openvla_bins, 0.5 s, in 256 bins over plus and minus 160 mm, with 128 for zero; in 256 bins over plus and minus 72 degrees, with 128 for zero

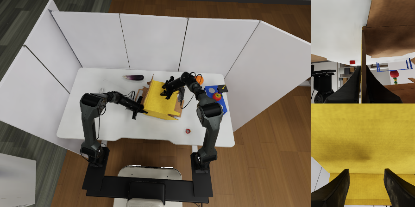R 49 -82 1056, -58 24 78, -22 87 -44, 51. L -65 57 1092, 77 42 48, 26 -89 37, 2. Camera 1067, 1 -46 -89

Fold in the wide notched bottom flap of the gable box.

128 128 128 128 128 128 129 128 127 128 128 128 128 0
